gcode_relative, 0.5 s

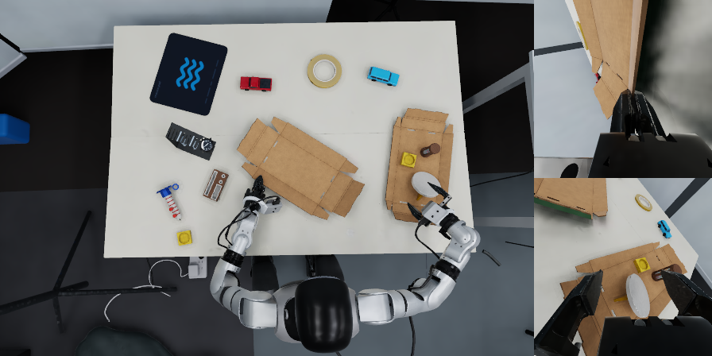R 274 -355 107, 71 42 -56, 68 -60 42, 80. L 354 130 22, 82 -24 -51, -44 29 -85, 2. Camera 224 109 1222, 11 0 -99, -4 -100 0

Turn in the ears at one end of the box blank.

T1 G91 G1 X13.1 Y74.0 Z-2.6 A-1.2 B9.8 C4.1 S79.8
T2 G91 G1 X1.2 Y-1.2 Z6.5 A7.4 B10.2 C-0.7 S0.0
